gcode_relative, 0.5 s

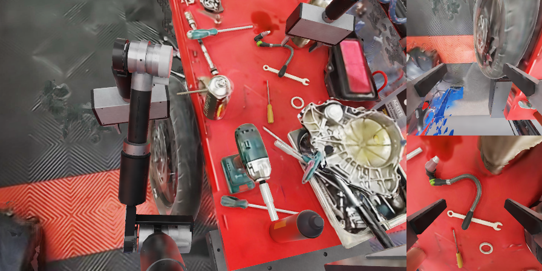R 658 -92 75, 20 5 -98, -31 -94 -11, 82. L 464 411 100, -2 0 -100, -4 -100 0, 82. Camera 148 388 835, 34 -17 -93, -21 -97 10

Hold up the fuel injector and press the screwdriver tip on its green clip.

T1 G91 G1 X2.0 Y2.5 Z-2.6 A-0.1 B-0.1 C0.1 S82.0
T2 G91 G1 X11.7 Y-10.9 Z2.9 A0.1 B-1.1 C-1.1 S81.9
